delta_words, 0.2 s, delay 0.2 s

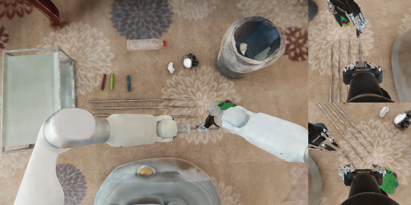R 263 995 56, -17 98 6, 62 6 78, 100. L 121 1006 7, 25 97 1, 0 1 -100, 21. Camera 1063, 1 99 14, 100 -1 0

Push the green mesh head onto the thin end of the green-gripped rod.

R right 126 up 5 away 29 tipnear 3 cw 21 tipright 1 open 1 L right 11 down 6 away 2 tipnear 1 ccw 1 close 1
